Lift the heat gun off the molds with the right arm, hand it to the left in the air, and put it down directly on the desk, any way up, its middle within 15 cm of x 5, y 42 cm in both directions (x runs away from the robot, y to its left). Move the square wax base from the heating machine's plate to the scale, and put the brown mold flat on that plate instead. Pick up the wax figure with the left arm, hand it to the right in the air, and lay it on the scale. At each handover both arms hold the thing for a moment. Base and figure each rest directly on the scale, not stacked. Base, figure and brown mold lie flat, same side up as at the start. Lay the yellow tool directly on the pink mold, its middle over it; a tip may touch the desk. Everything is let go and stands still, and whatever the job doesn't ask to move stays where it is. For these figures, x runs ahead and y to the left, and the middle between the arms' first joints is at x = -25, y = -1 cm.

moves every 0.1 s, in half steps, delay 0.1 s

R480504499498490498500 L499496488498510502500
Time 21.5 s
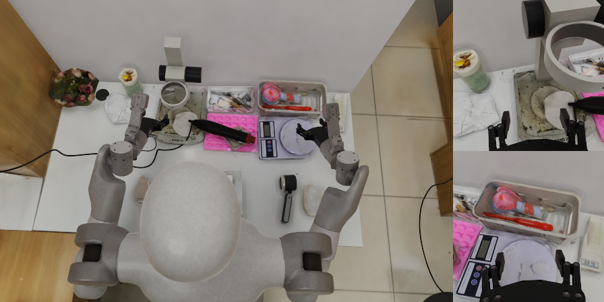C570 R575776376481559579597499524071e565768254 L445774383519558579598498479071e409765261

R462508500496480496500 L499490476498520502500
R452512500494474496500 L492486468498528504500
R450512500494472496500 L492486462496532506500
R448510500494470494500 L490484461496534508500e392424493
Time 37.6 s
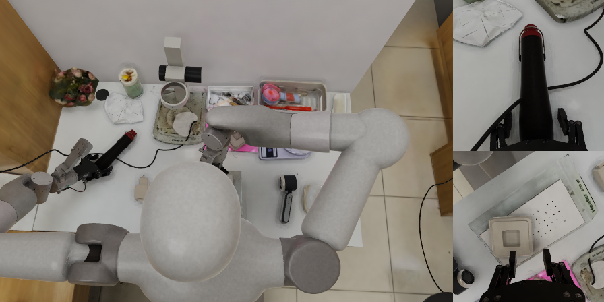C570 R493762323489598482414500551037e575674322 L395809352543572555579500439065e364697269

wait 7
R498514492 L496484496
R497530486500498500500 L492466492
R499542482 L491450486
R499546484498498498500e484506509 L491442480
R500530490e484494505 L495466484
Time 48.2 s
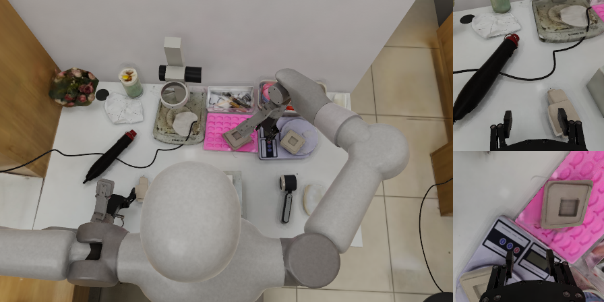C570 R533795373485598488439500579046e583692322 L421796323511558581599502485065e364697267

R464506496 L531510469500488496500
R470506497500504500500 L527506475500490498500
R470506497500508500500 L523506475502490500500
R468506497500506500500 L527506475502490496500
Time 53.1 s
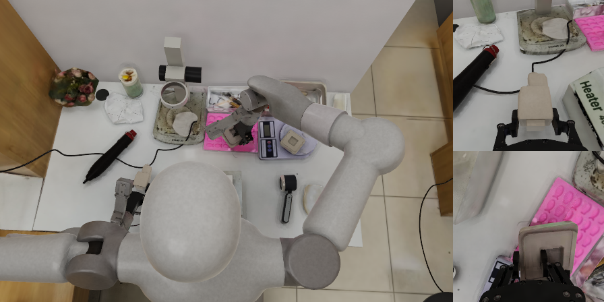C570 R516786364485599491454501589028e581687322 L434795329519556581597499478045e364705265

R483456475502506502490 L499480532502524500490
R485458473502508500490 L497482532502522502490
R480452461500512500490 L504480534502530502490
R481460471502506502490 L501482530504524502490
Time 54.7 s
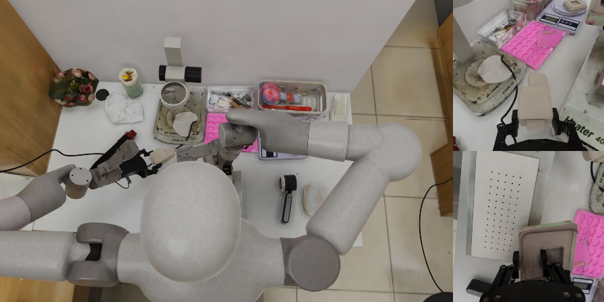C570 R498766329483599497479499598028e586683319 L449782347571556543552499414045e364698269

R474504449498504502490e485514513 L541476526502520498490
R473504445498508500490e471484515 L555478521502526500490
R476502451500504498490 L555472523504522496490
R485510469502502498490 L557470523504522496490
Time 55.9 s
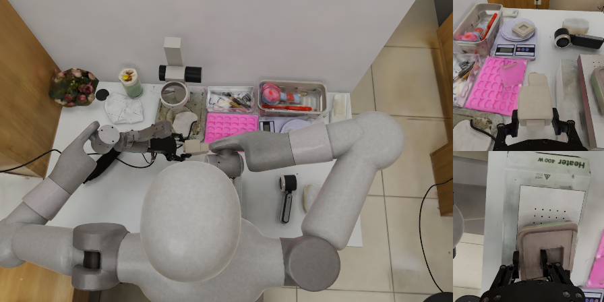C570 R491772314482598497486500599028e577679323 L475773353583555512514500401045e374732281

R500506502 L516494505500506500490
R500506500e482466495 L514494505500506500490
R500506500e478456493 L512496503
R502504506 L510496504500504500490
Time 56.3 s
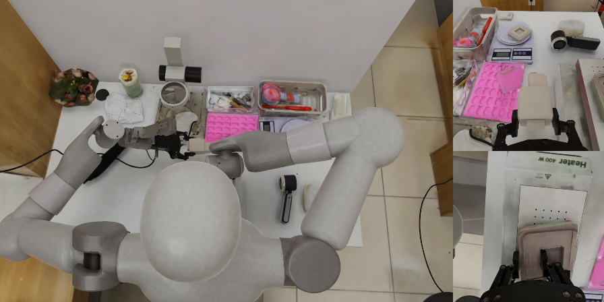C570 R491774314482598497486500599028e574674322 L478772354583555508510500400045e377734284

R500504502 L510496502
R500504502e484474495 L508496504500504498490
R500504502500502500517e486474495 L504498502
R502500506502500498517
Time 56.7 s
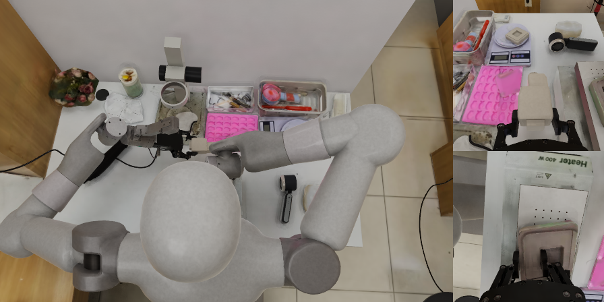C570 R491774314483598498486500599029e572670322 L479771354584554506507500400045e378735286

R500500502500500500515
hold
hold
hold
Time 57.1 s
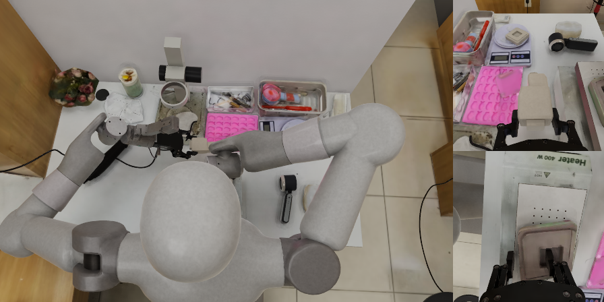C570 R491774314483598498486500599044e572668321 L479771354584554506507500400045e378735286

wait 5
R500474502
R500450504
R503446532501502514500
R509456555499504526500e578494456
R514470551497508522500e568502461
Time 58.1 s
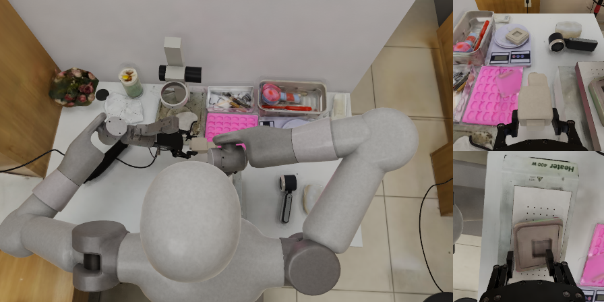C570 R491765319473596496486500599044e579667316 L479771354584554506507500400045e378735286

R515480559499508522500
R513484565499506528500
R515488559497508524500
R511492559497506522510
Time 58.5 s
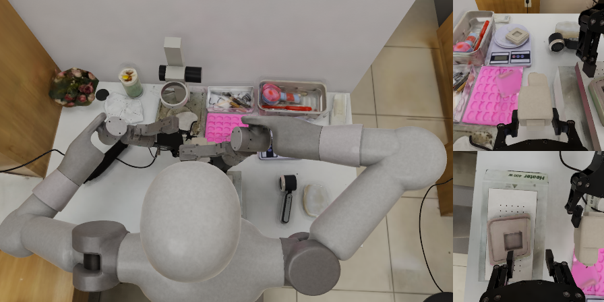C570 R494761331457590497490499599044e591670310 L479771354584554506507500400045e378735286

R507494566497506524510
R509496568497506522506e528544493
R508500544497504514500e518534497
R502500534497504512513
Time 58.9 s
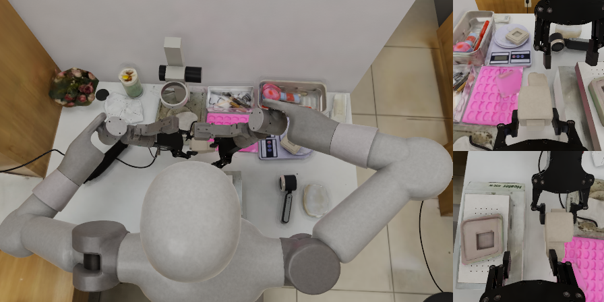C570 R495760343445583497492499600053e596676308 L479771354584554506507500400045e378735286

R500500534497502512513
R502502536498504510509
R503502528498502508500
R501502522500502506500
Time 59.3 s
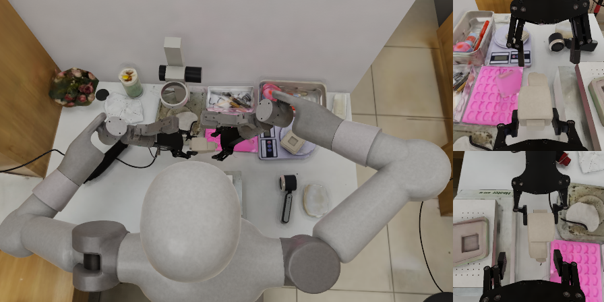C570 R495760350438579496494500600066e597679308 L479771354584554506507500400045e378735286

R501502518500502504500
R499500514500500504500
R499500512e504516502
R500500510500500504500e504516502
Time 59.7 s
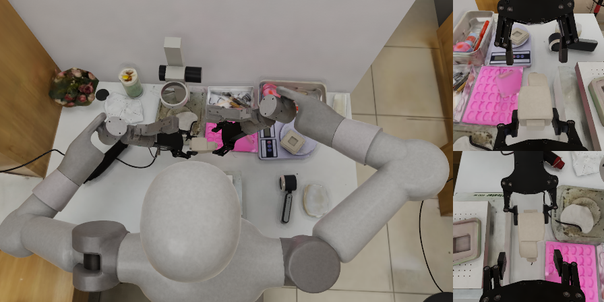C570 R495760353437577497494499600066e597680309 L479771354584554506507500400045e378735286

R500500510498502506500
R499500512
R500502506
hold
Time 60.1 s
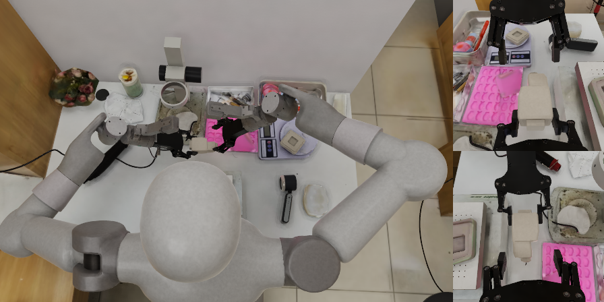C570 R496760355435576497495500600066e597682309 L479771354584554506507500400045e378735286

hold
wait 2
R484514495
R472528493
R478522493
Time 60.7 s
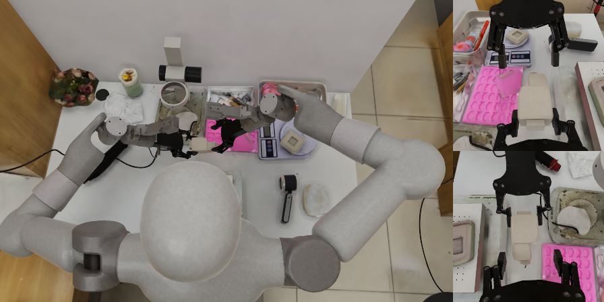C570 R493763355435576497495500600066e596683311 L479771354584554506507500400045e378735286

R482518493
R480520497
R480520495
R484516497
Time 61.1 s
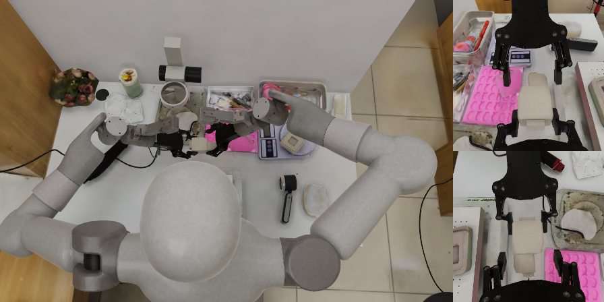C570 R489767354435576497495500600066e594685313 L479771354584554506507500400045e378735286

R488512499e498516506
R490510500e500514504
R492510500
R492510500
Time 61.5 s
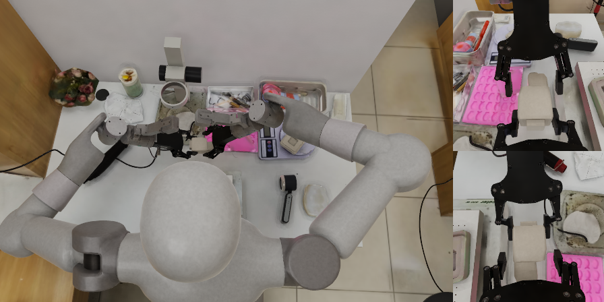C570 R487769353435576496495500600066e593687315 L479771354584554506507500400045e378735286

R490508500
R490508500
R494506502
R496504502500502502460
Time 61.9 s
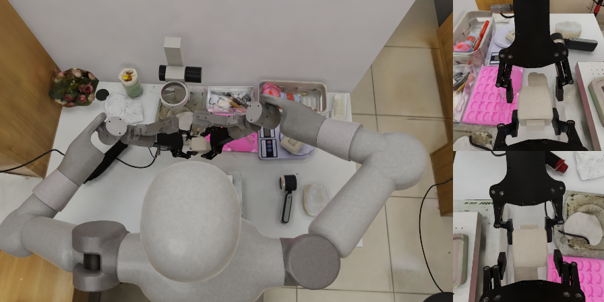C570 R486771353435576496495500600066e592688316 L479771354584554506507500400045e378735286

R498500502500502502460
R500500500500500500460
R500498500500500500460
R500498500500500500460
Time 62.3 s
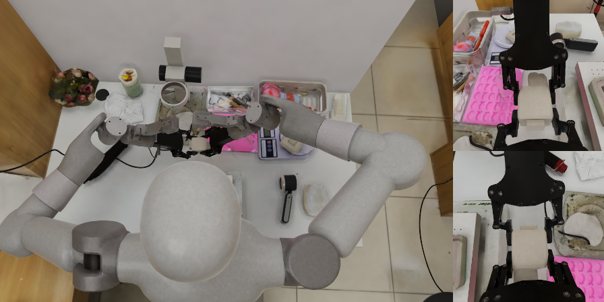C570 R486771353434575497495500600045e592688316 L479771354584554506507500400045e378735286

R500498500500500500460
hold
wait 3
L500502500500500500517
L500502500500500502518
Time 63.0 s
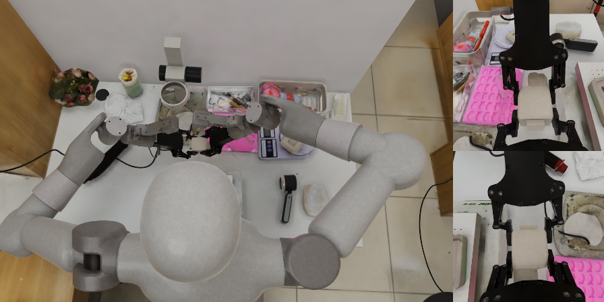C570 R486771353434575497495500600045e592688316 L479771354584554506507500400046e378735286

L500502500500498502515
hold
hold
hold
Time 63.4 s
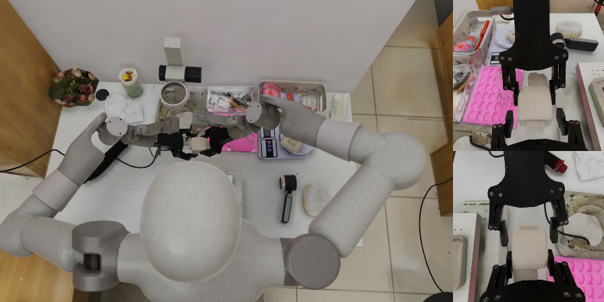C570 R486771353434575497495500600045e593688315 L479771354583555506508500400061e377734286

hold
R528506509500506500490 L484490499
R557510519500512500490 L468480497
R545510516500510500490 L476486499
R543508516502510500490 L474484497
R557512519502512500490 L464476494
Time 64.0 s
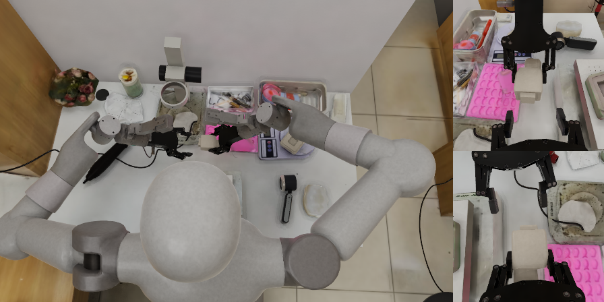C570 R494772356434575501502500600045e597689311 L474768353584555506508500400061e375731284

R573514523500516500490 L454472498
R549510516500510500490e527518471 L470482497
R549510518500510500490e525520471 L470484497
R559514521498514500490 L462478492
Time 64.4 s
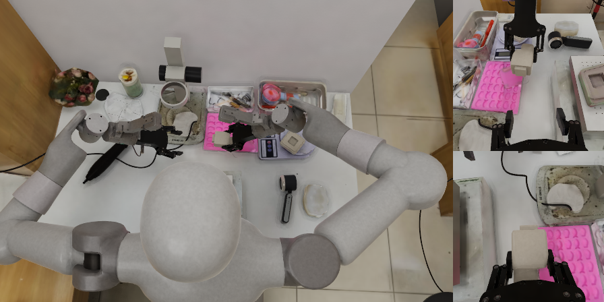C570 R505774360434575507510500600045e603691305 L467763353584555506508500400061e371726281

R573516525500518500490 L452474496
R551512516500512500490 L466482496
R553514517500512500490 L474488499
R561514521500512500490 L476488497
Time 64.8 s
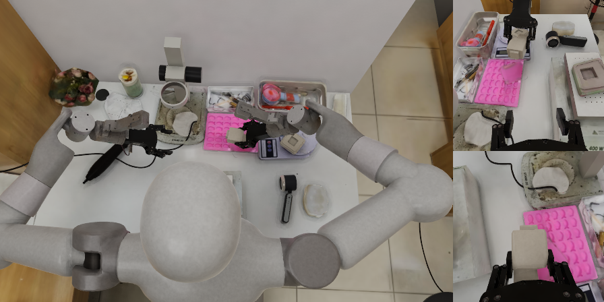C570 R517776364435575513519500598045e607693299 L460759352584555506508500400061e368720278

R575518524500516498490 L472486497
R553514517500512498490e515516475 L478490497
R551514516500512500490e515518477 L488498499
R561516519500514502490 L496500502
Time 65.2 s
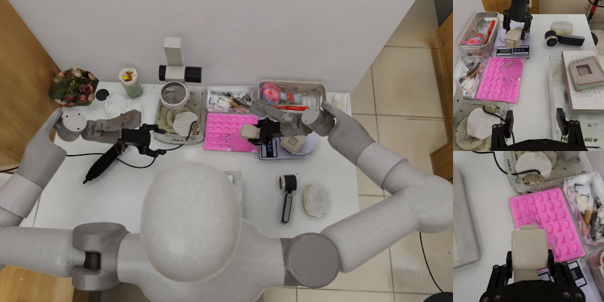C570 R528779368437575519528500596045e610694294 L456757351583555507508500400061e367717276

R573520523500516500490
R551516514498510498490
R551516514498510498490
R561518519500512500490 Le498490504
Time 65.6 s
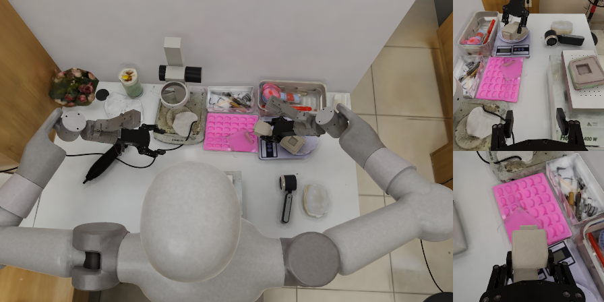C570 R540781372438575524536500593045e612696290 L456757351583555507508500400061e367717276

R573520521500516500490 Le498488504
R551516514500512500490
R551516514500512500490e505516486
R561518519498512500490e505518488
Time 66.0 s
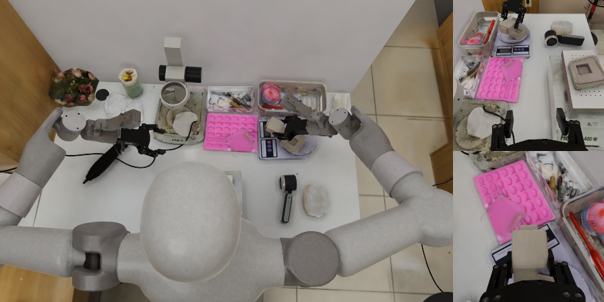C570 R551784376440575530544499590045e613697288 L456757351583555507508500400061e367716276

R575524520498516500490
R551518514500512498490
R551516514500510498490
R561518519500512500490
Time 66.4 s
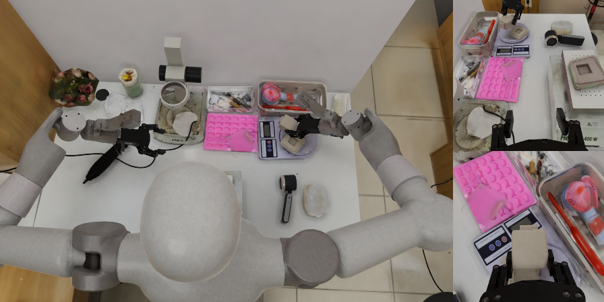C570 R563787379443575534551500586045e614700286 L456757351583555507508500400061e367716276

R571522521498516500490
R547518512498510500490
R534526510500506500490
R530534509500506500490
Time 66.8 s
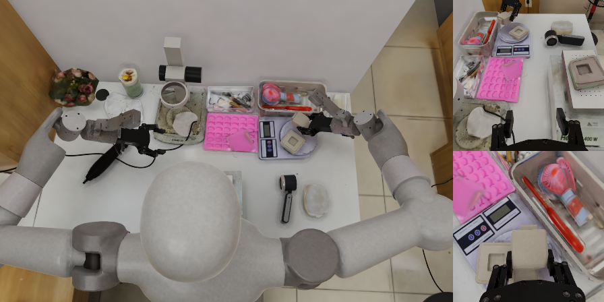C570 R573790383446574539558500581045e614701287 L456757351583555507508500400061e367715276

R530538505498506498490
R524532505498506498490
R512518503
R504518498
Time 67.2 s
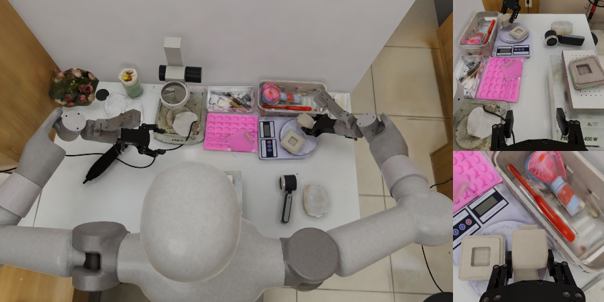C570 R578795384448575540561500579045e613703289 L456757351583555507508500400061e367715277

R500520500 Le498490502
R500522498 Le498488504
R500518498e498516502
R502516498e498516500
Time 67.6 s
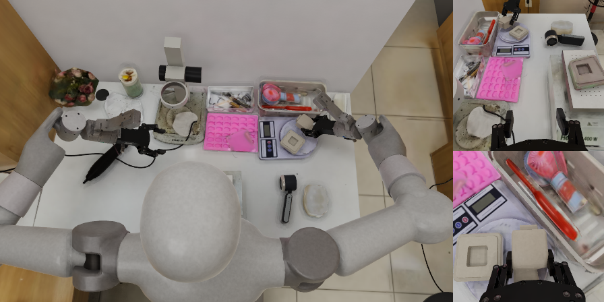C570 R578798384448575541561500579045e612704290 L456757351583555507508500400061e367714277

R502518498
R502518498
R498514500
R500508500500500500514
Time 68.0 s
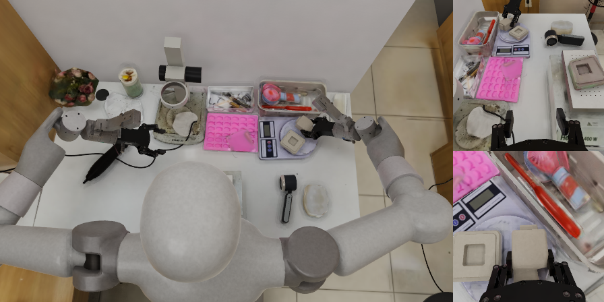C570 R578801384448575540561500579045e612706290 L456757351583555506508500400061e367714277

R500504500500500500512
R500502500500500500510
hold
hold
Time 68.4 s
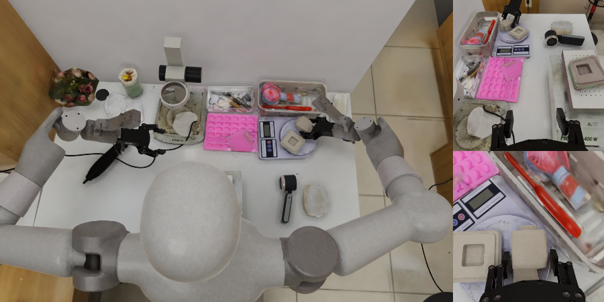C570 R578801384448575540561500579055e612705290 L456757351583555507508500400061e367714277

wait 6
R502474498
R504446496
R474428499502492494500
R440424499505484488500
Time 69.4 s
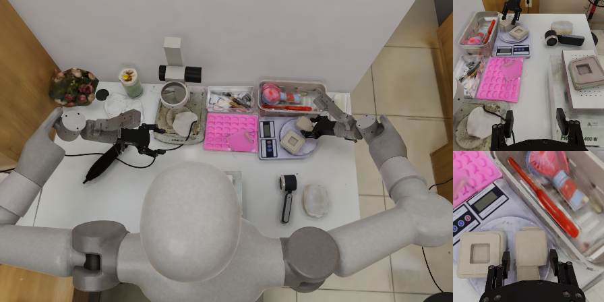C570 R577794383449577538560500580055e613703288 L456757351583555507508500400061e367714277

R420444502506482490490
R426470505506484490490
R426490501503484488493
R444492499500488492500e493508514
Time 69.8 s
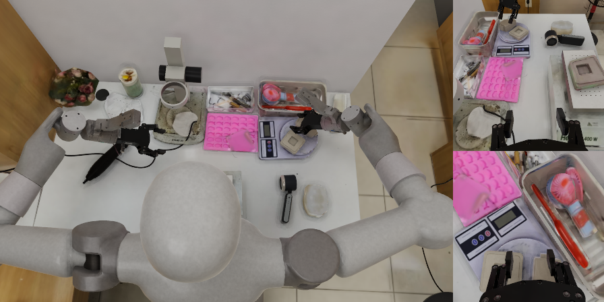C570 R562787383451580535550492586046e613700289 L456757351583555507508500400061e367714277

R444492499502486494494e493510516
R434498497500486492494
R422496496500484490500
R442490501502488492500
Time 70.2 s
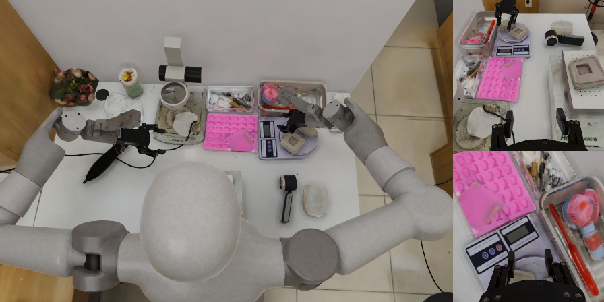C570 R550786383453583531541489591041e611701294 L456757351583555507508500400061e367714277

R444494505502486492493
R436496509502484490493
R424496508503482488495
R446498505502488492500e479510529
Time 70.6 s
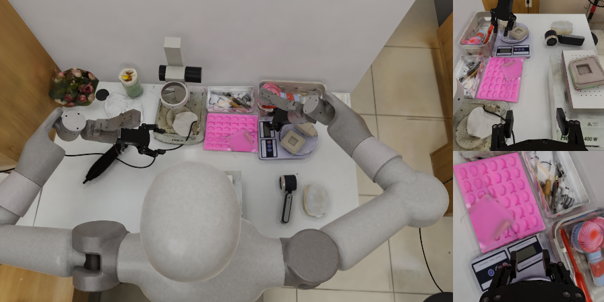C570 R538786384456585528531485594034e606701301 L456757351583555507508500400061e367714277

R451506518502488492493e472516535
R449518530500488490493
R436520537502484490500
R457514526502490494500
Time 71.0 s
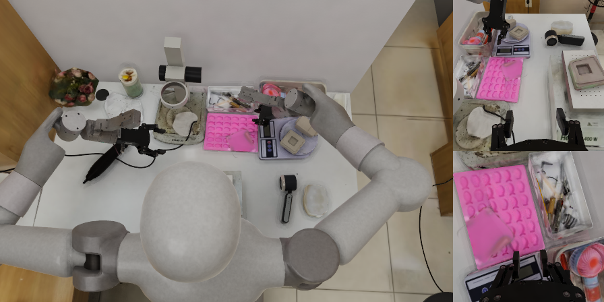C570 R527788390459588526521481596027e599703310 L456757351583555507508500400061e367714277

R471522531500492494491
R476530547500492492491
R467532555500490494494
R474526539500492496500
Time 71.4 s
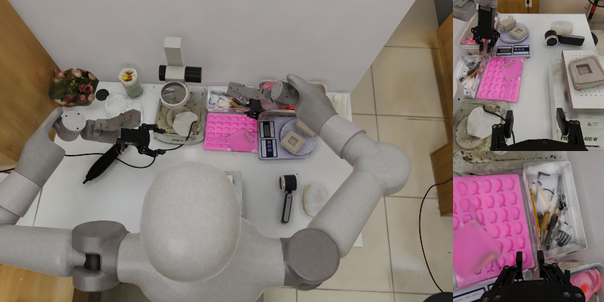C570 R522792399461589524515480597019e589705318 L456757351583555507508500400061e367714277

R483524531500496496500
R487522529500496496500
R487520527500496496500
R489516524500496496500
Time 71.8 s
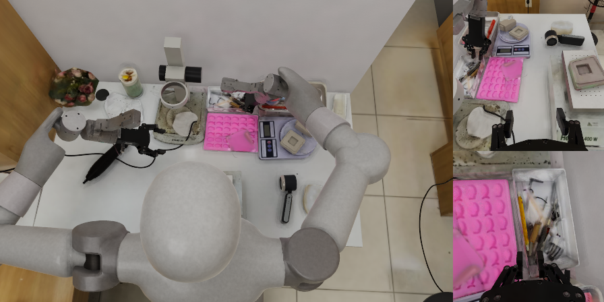C570 R519796405462590523512479597019e580708323 L456757351583555507508500400061e367714277

R491512518
R493510514e478516507
R496510510500498498500e482516505
R494508508
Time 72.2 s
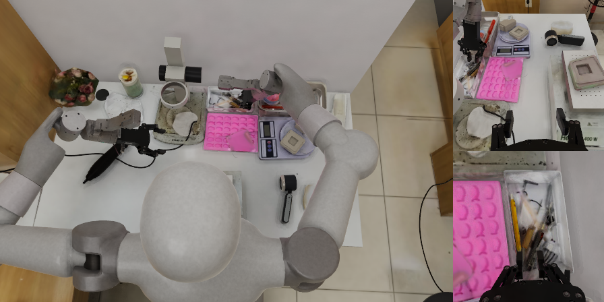C570 R517799409463590523510479597019e575710326 L456757351583555507508500400061e367714277

R496506508500498498500
R496506510
R496508510
R498506504
